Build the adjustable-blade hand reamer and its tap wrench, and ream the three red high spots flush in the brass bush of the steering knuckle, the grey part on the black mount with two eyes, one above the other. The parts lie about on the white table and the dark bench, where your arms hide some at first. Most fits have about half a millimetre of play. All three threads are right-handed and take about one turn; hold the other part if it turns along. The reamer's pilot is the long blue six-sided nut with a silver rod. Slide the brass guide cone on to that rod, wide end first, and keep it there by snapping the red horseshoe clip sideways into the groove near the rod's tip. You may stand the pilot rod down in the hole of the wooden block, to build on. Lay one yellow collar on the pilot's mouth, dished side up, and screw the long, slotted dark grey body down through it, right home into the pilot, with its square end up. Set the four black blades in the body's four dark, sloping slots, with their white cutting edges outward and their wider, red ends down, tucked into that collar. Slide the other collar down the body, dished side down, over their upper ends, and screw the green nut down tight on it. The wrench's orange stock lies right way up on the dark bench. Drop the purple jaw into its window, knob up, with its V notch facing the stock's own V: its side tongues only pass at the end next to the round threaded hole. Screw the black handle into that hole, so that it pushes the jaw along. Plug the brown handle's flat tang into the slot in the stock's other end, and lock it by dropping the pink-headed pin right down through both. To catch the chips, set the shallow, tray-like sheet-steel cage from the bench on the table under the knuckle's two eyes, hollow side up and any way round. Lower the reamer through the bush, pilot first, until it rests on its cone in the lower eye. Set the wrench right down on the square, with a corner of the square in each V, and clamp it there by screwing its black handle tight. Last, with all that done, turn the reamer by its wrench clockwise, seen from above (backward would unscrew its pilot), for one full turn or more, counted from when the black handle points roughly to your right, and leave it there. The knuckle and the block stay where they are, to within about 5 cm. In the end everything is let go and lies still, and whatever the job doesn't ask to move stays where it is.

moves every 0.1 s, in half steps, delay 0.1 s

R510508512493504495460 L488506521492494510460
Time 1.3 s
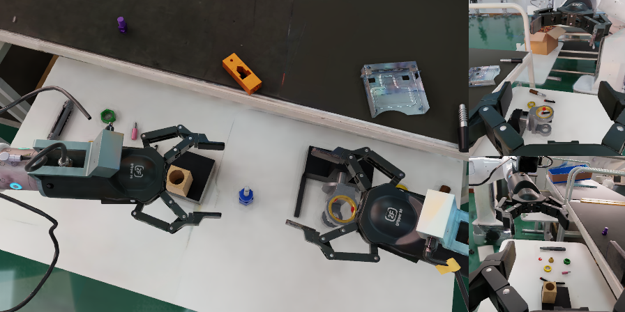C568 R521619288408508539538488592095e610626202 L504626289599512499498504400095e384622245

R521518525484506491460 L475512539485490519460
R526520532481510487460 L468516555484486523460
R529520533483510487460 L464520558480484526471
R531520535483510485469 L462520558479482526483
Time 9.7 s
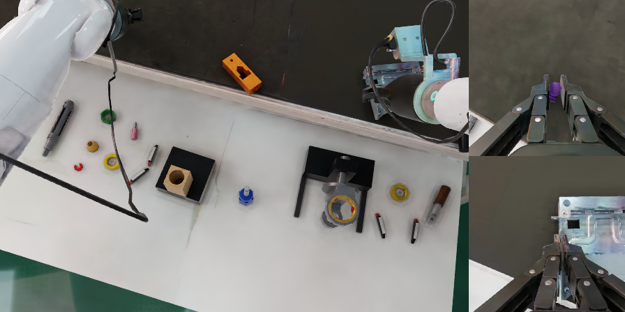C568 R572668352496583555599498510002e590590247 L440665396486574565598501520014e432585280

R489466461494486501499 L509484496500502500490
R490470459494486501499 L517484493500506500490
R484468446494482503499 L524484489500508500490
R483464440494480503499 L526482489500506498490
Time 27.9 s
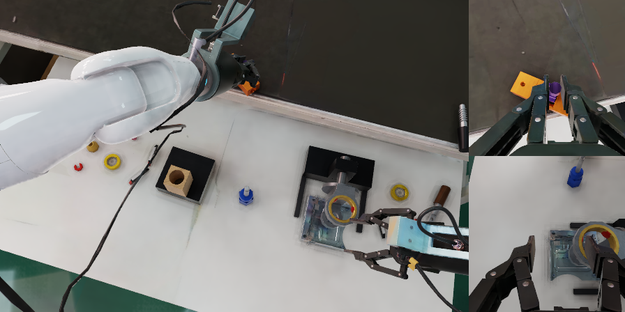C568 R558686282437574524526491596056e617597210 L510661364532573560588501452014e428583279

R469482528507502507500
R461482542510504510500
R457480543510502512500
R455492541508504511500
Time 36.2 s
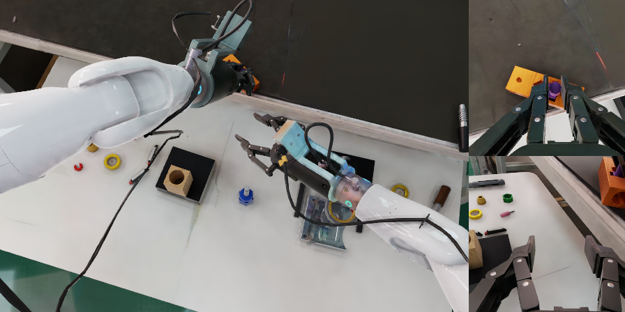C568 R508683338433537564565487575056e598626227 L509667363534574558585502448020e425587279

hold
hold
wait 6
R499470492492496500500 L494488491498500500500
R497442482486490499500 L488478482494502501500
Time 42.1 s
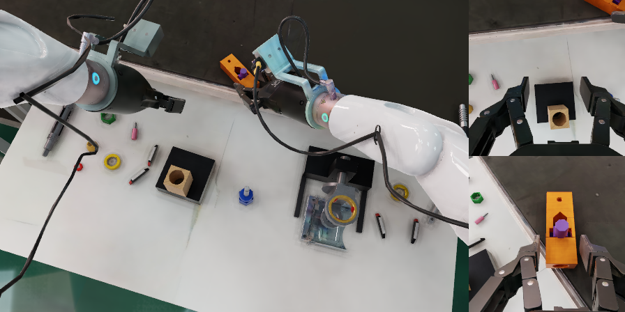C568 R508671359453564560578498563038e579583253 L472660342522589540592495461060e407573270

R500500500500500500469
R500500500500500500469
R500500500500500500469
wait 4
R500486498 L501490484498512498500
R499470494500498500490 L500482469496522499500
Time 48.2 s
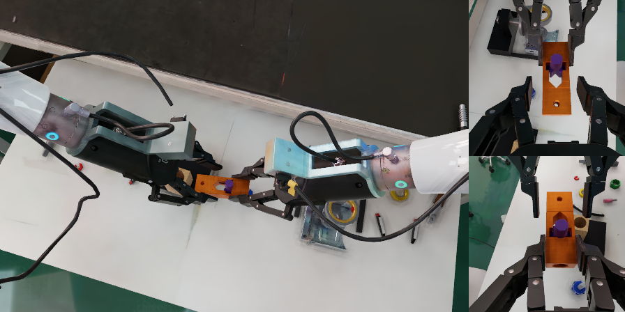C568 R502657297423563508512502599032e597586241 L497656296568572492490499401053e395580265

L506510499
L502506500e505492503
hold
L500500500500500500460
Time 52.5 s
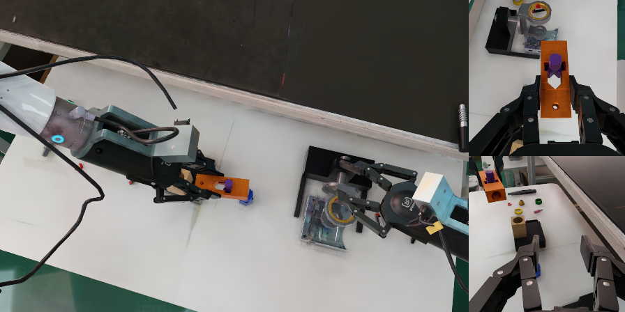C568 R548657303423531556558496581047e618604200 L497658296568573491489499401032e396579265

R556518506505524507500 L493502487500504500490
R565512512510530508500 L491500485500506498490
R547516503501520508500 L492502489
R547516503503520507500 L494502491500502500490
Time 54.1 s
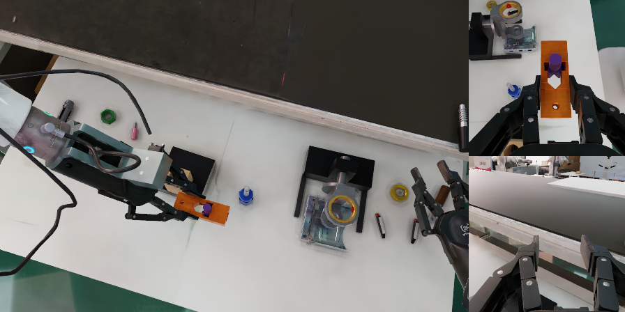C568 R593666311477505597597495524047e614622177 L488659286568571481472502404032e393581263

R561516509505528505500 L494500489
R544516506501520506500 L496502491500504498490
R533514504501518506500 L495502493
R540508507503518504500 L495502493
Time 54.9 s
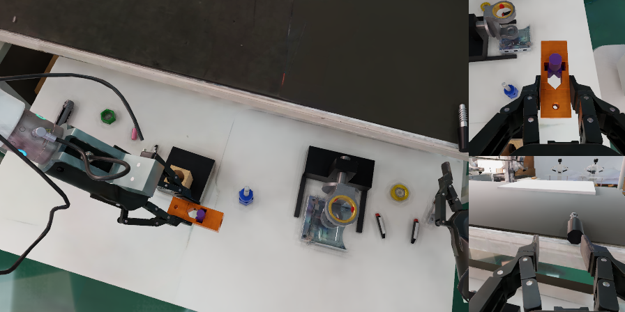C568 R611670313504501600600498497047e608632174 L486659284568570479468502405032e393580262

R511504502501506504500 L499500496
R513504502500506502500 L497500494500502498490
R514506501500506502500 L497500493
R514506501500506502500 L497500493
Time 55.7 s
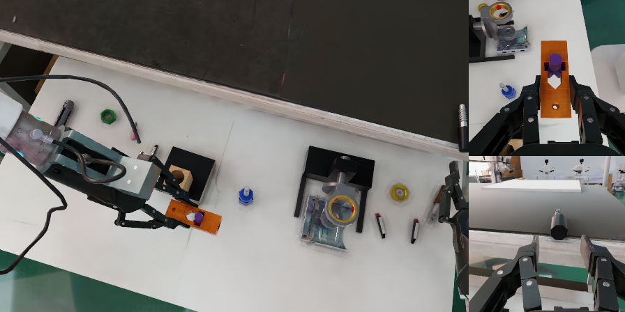C568 R615671314511501599599500489047e606635174 L485659282568570478467502406032e392580262

hold
hold
L498504498
L500502498
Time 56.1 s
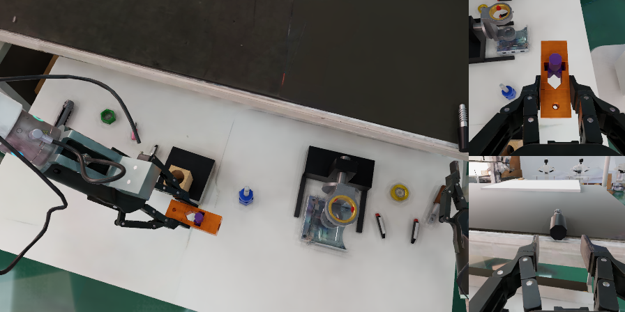C568 R615671314511501599599500489047e606635174 L486659282568570478467502406032e393579262

hold
hold
hold
hold
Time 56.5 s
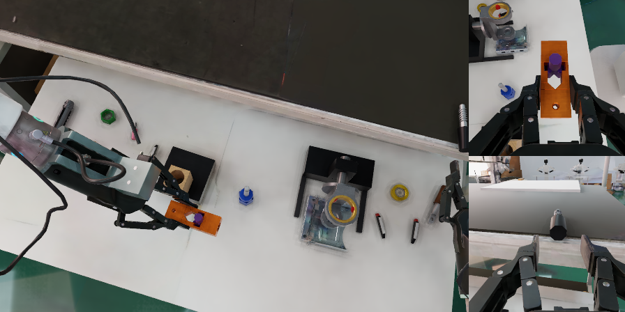C568 R615671314511501599599501489047e605635174 L485659282568570478467502405032e393579262

R503500514500502500500
R503500528
R500498535
R502500532500502500500
R499500525
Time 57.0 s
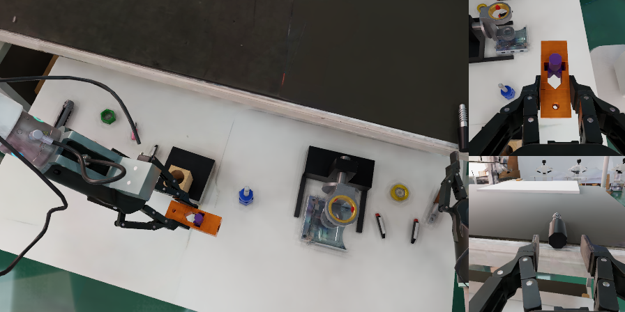C568 R616671319512500599599501488047e605637177 L485659282568570478467502406032e393579262

R502500520
R506500519
R503502516
R499504514
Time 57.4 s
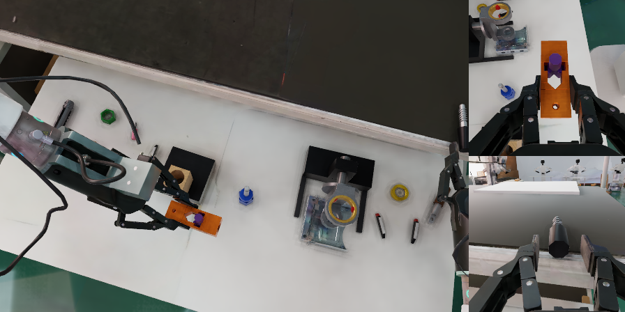C568 R617671323513500599599501487047e604638180 L486659282568570478467502406032e393579262

R498504511
R500502510
R500502512
R500502508
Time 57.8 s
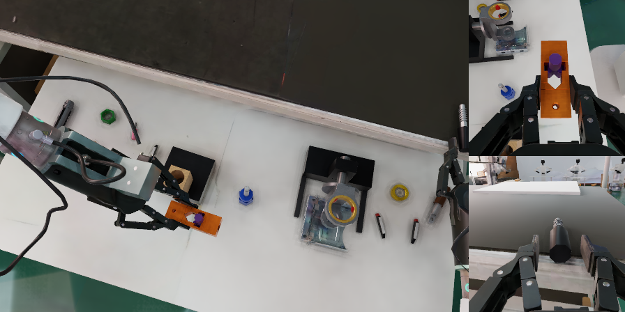C568 R617671326513500599599501487047e604639182 L486659282568570478467502406032e393579262

R498502502
R498504500
hold
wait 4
R500500500500502500460
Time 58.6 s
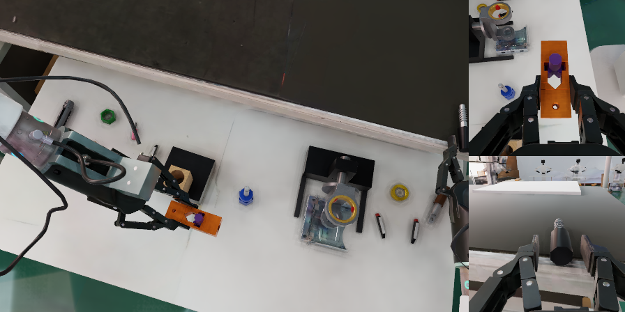C568 R617671327513500599599501487047e603639183 L486659282568570478467502406032e393579262

R500500500500502500460
R500500500500500502465
R502500500500500500479
R502500500500500498479
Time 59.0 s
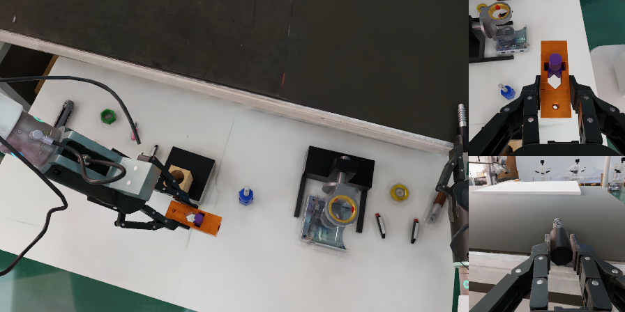C568 R616671327513500599599501487022e603640183 L486659282568570478467502406032e393579262

R502500500500500500479
hold
hold
hold
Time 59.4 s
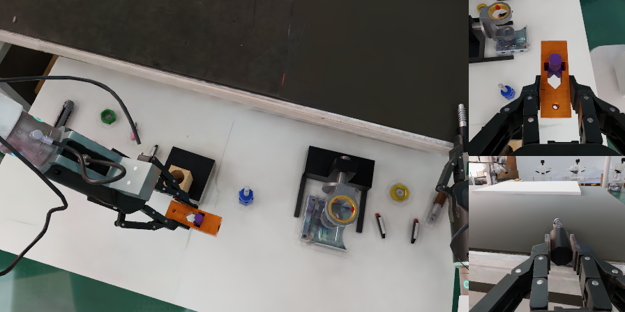C568 R617671327513500599599501487022e603639182 L486659282568570478467502406032e393579262

hold
R495484497
R489468494502498498490
R468462482505490495490
R452468470505482493490
R450476473505482493490
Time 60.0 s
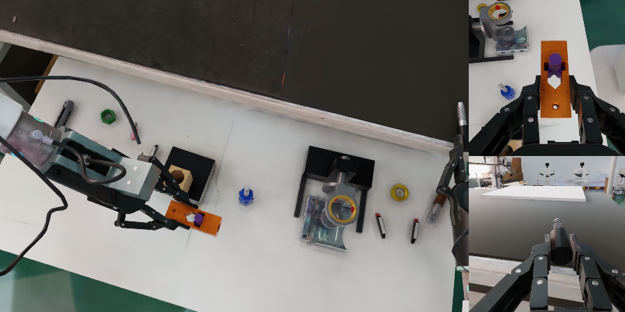C568 R612666324508499600600499492022e605637180 L486659282568570478467502406032e393579262

R450476473507484493490
R441478468507482493490
R441482466506480491490
R443480466506480491490
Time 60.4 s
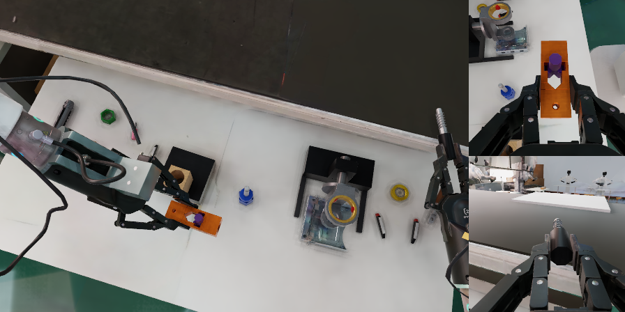C568 R600662318495494600600494505022e608633177 L486659282568570478467502406032e393579262

R441478466507480493490
R436478465507478493490
R459486477503486495490
R459484477503486495490
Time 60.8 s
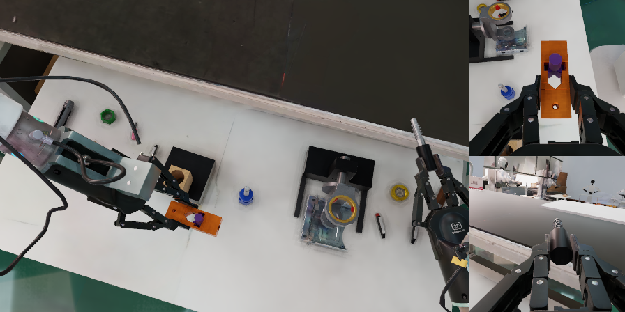C568 R589659312481492598598489518022e610630177 L486659282568570478467502406032e393579262

R445478470505480495490
R436478465507476493490
R459482479505486495490
R459482479503486495490
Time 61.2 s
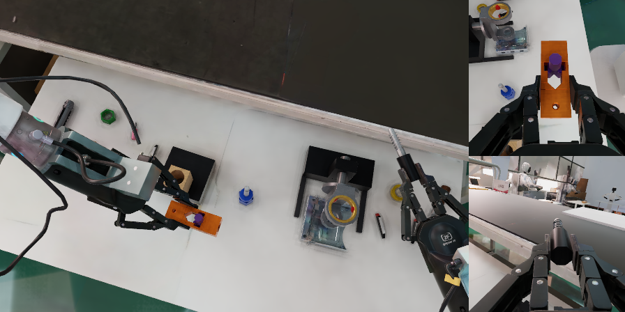C568 R578656306468490594594484531022e611627177 L486659282568570478467502406032e393579262

R443482470503478495490
R439480467505476495490
R441486468505478493490
R437492467503478493490
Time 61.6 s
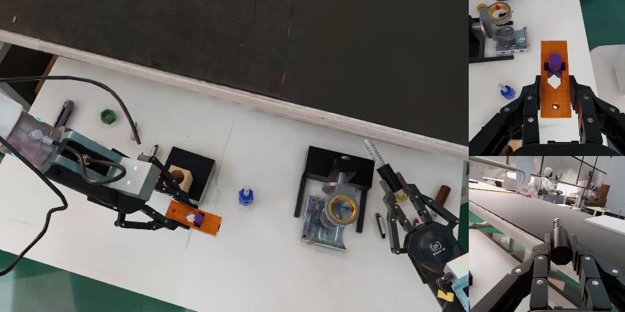C568 R568654300454490588588480543022e612625178 L486659282568570478467502406032e393579262

R436496465501476494490
R461496479500484498490
R461496479502484498490
R443500470499478496490
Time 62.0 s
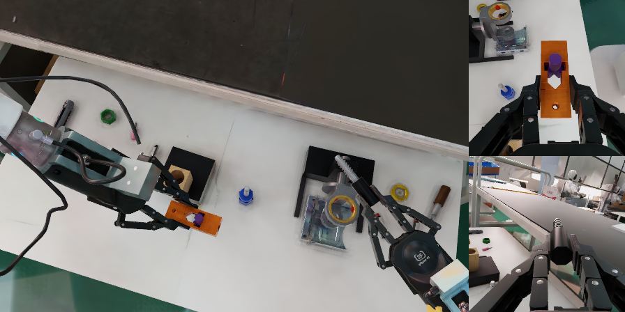C568 R557654294442492581580478555022e613623180 L486659282568570478467502406032e393579262

R432502464499474494490
R461496479501484496490
R462498481502484498490
R446502472499478496490e497506515
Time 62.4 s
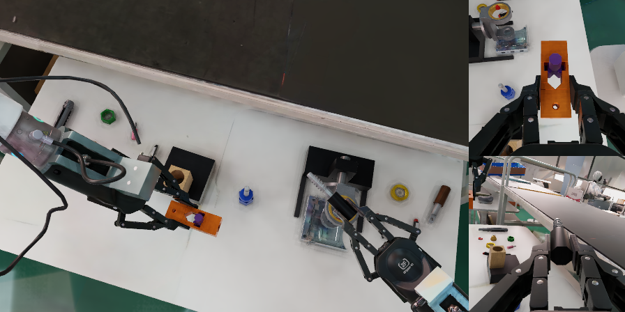C568 R547655288431495572571476566022e614623182 L486659282568570478467502406032e393579262

R434500466499474496490
R437498467501474496490
R434500466501472496490
R439500469501474496490
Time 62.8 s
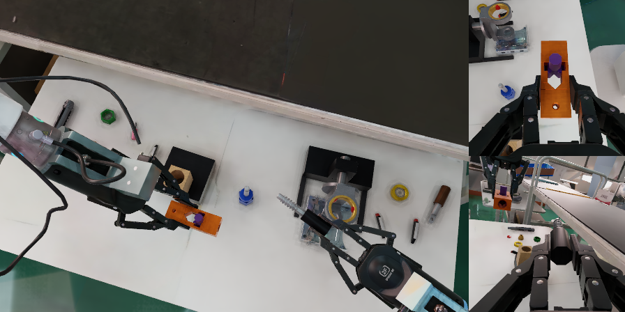C568 R535657281419498559557475578022e614623186 L486659282568570478467502406032e393579262

R448498475501478496490
R457496480502480498490
R464496482502484498490
R469496486502488498490
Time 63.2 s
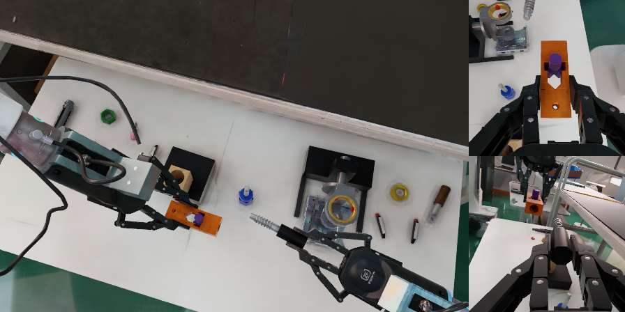C568 R526658276411501546544474586022e613624192 L486659282568570478467502406032e393579262

R473496487502490500490
R484496493500494500490
R487496494500494500490
R486498492502494500490
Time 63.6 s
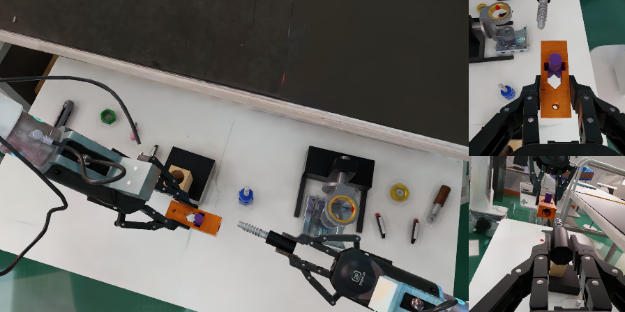C568 R522658274409502540538473588022e613624195 L486659282568570478467502406032e393579262

R484498491500492500490
R482498491500492500490
R482494493502494500490
R486496492
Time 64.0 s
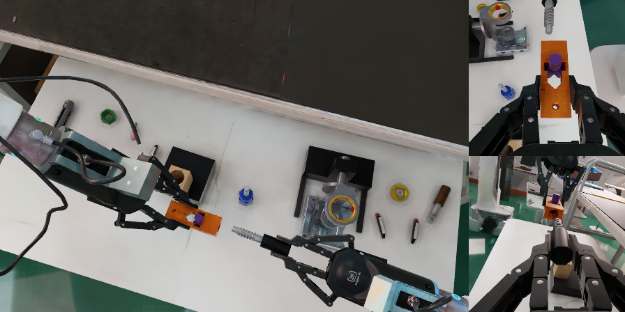C568 R519658272407503536534473590022e612624197 L486659282568570478467502406032e393579262

R493496497
R496498499
R496498499
R498498498
R498496498
R498498498
R490498502500496500490
R481496508
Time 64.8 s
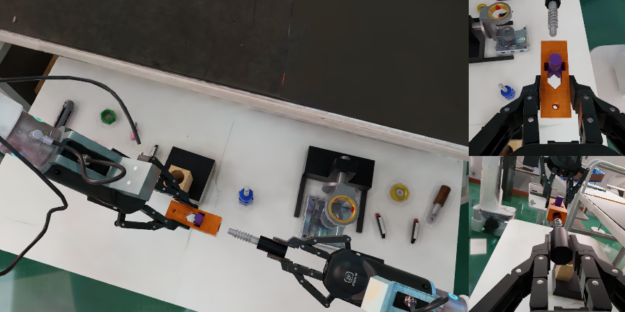C568 R518658272406503535533473590022e612624197 L486659282568570478467502406032e393579262

R479494510
R481496508
R489500506
R491500506
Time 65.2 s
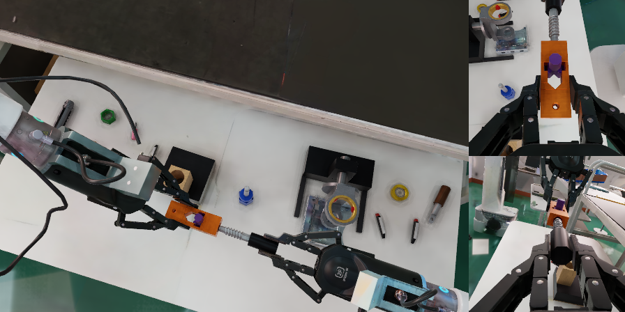C568 R514657273406503534532473591022e612625199 L486659282568570478467502406032e393579262

R489500504
R490500502
R496500501519498492490
R498500500538498485490
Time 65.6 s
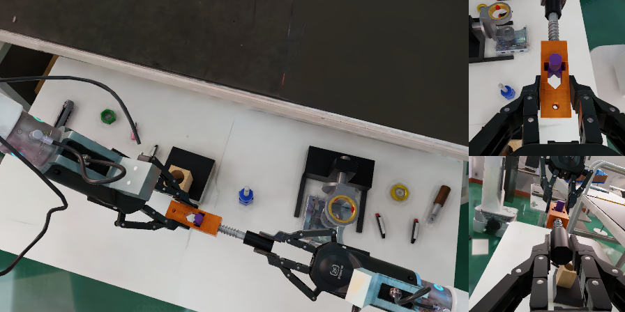C568 R513658274406503534531470590022e611625199 L486659282568570478467502406032e393579262

R498498502542500486490
R498502500542500486490
R498504500542498484490
R498500500542498486490
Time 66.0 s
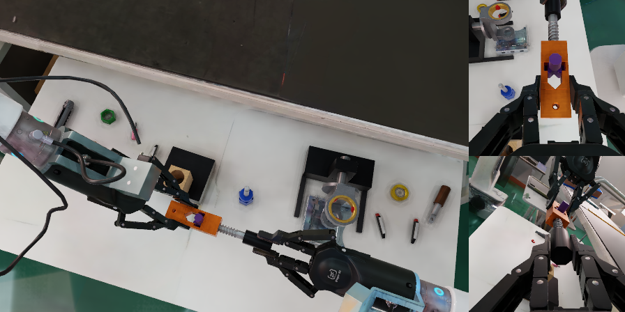C568 R512658274406504534525440576022e611626198 L486659282568570478467502406032e393579262

R498498500542498486490
R498502498542498486490
R498500500544498486490
R496502501542500486490
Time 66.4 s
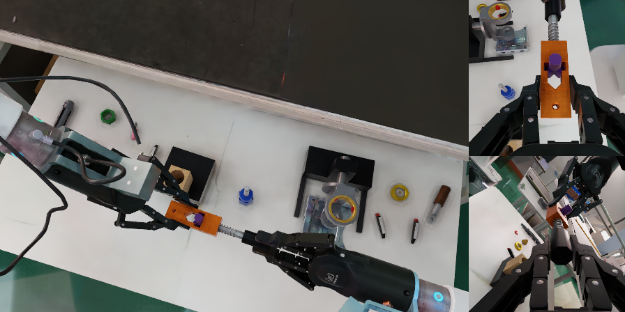C568 R512658274406503534516416552022e610628198 L486659282568570478467502406032e393579262

R498502500542500486490
R498502498542498486490
R498500500542498486490
R498500500542498486490
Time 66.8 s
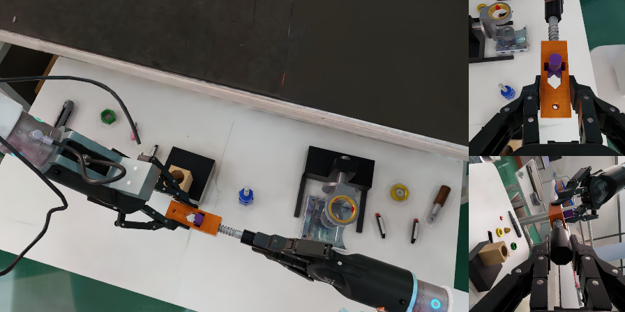C568 R512658274406502534505402522022e609630197 L486659282568570478467502406032e393579262

R498500500542498486490
R498502500542500486490e490518492
R498500500523500492490e492514491
hold
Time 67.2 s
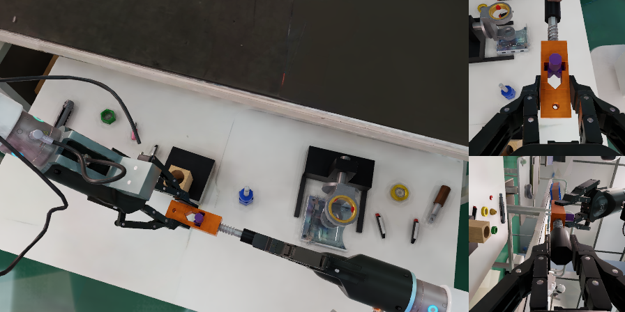C568 R511658275406502534495400492022e608632196 L486659282568570478467502405032e393579262

hold
hold
hold
R496500501515500495490
R493500503531500490490
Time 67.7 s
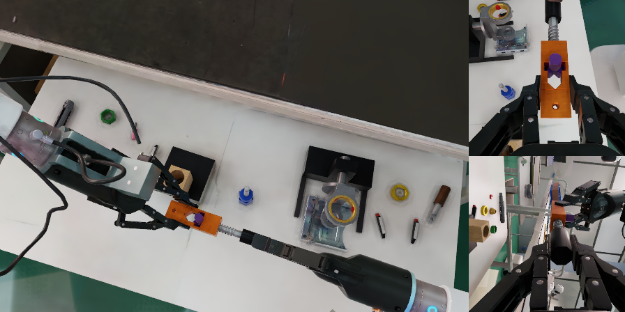C568 R511658274406502534493401489022e608633196 L486659282568570478467502405032e393579262

R491502504535498489490
R491502504535498489490
R493500503535500489490
R493500503534500487490
